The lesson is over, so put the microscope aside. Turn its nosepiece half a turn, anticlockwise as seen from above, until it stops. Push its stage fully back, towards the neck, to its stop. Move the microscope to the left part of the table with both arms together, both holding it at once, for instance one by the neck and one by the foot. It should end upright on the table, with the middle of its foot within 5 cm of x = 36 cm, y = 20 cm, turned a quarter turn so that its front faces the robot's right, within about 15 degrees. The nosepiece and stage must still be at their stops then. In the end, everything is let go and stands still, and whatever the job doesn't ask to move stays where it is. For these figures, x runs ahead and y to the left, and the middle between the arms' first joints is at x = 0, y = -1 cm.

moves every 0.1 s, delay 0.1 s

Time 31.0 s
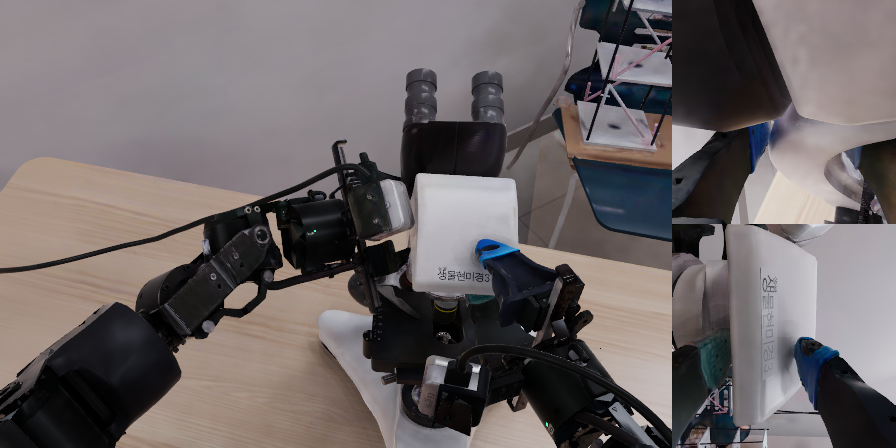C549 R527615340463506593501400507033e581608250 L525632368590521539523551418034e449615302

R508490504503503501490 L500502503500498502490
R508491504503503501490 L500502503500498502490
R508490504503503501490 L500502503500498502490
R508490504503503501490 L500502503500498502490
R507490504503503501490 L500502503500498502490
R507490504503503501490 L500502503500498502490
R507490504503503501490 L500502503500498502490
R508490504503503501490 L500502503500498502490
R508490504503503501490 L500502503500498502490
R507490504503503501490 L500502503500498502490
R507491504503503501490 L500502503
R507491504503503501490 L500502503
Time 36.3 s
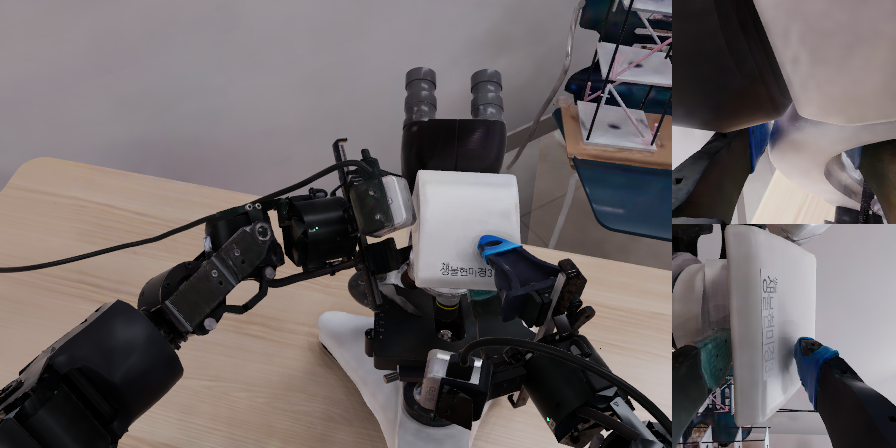C549 R527615341464506593502400507033e581608250 L525632368589522539524551417034e450615302

R505493502503501500490 L505470507505499491490e498492506
R504493501503501500490 L505467507506499490490
R504493501503501500490 L506463507507499489490
R504493501 L506460507507499487490
R504493501 L506456507508499486490
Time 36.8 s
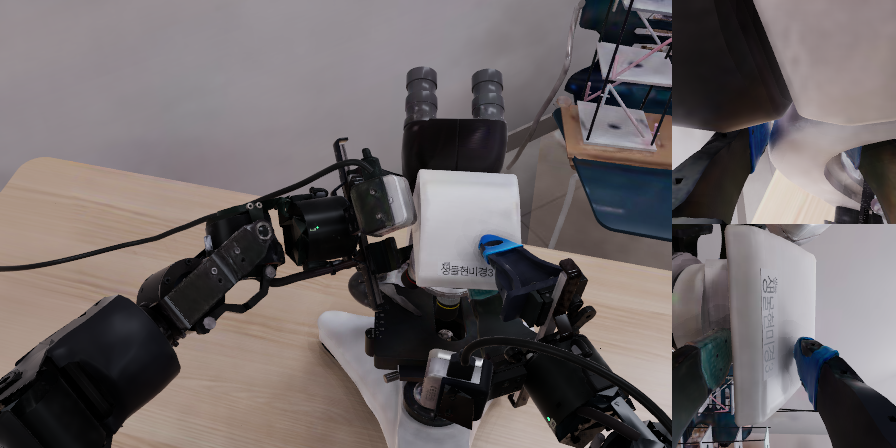C549 R527614341464506593503400507033e581608250 L525632368589523539524551417034e449614303

R504493501 L507452507508499485490
R504493501 L507448507509499484490
R503493502 L508445508509500483490
R503493502 L508441508510500482490
R503493502 L509437508510500481490
R503493502 L509434508511500480490
R503493502 L509430508511500479490e501488508
R503493502 L509426508512500478490e501487508
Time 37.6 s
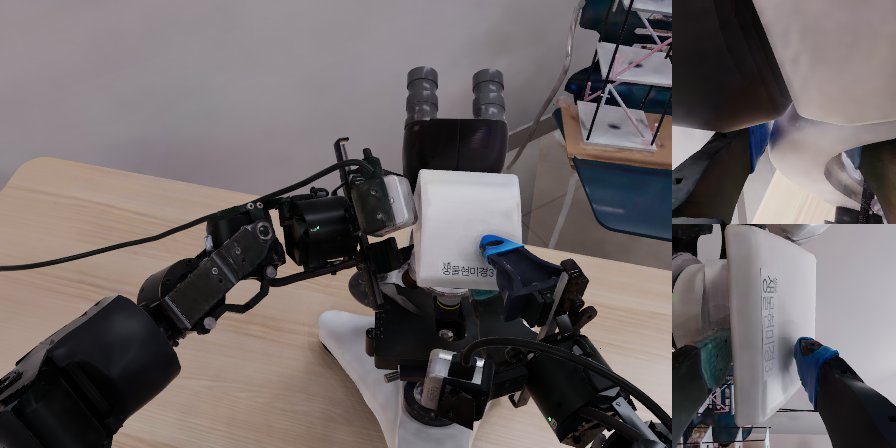C549 R528614341464506593503400507033e581608250 L525632368589523539524551417034e449614303

R503493501 L509423508512500476490
R503494501 L510419508513500475490
R503494501 L510419508513500476490
R503494501 L509420508513501476490
R502494501 L509420508513501476490
R502494501 L509420508512501475490
R502494501 L509424508512500477490
R502494501 L508429508511500478490
